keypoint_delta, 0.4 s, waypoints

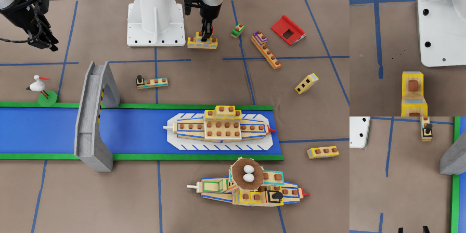R -376 594 535, 26 96 4, 16 0 -99, 29. L 155 706 706, 0 100 0, 0 0 100, 32. Camera 791, 4 91 42, 100 -5 0

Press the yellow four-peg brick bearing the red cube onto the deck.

R499500500500500504502500496 L499486500503500466503500529
